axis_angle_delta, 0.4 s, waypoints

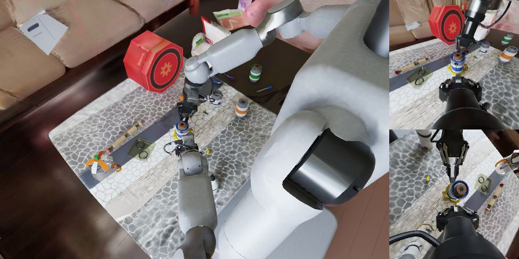R 497 -65 59, 8 24 -97, 77 61 22, 12. L 421 14 61, 55 -49 -68, -66 -75 1, 18. Camera 28 449 992, 36 -46 -82, -79 -62 0

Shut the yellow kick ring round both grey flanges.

right position: -2.0 0.0 0.1; rotation: 0.37 0.17 -0.91 13.4; gripper: 1.1
left position: 0.0 0.0 0.0; gripper: 0.0
